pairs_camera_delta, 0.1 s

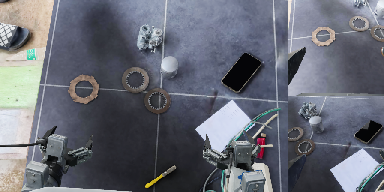R 220 99 959, -7 -61 79, 100 -9 2, 101. L -191 95 971, 20 -56 80, 97 22 -9, 101. Camera 1187, 0 -30 -96

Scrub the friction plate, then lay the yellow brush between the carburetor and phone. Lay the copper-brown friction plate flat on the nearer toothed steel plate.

R: position x=+0 y=+3 z=+4 rotation rx=-2.5 ry=+0.6 rz=+1.3 grip=-5 | L: position x=-1 y=-2 z=+5 rotation rx=-0.6 ry=-0.6 rz=-0.8 grip=-1
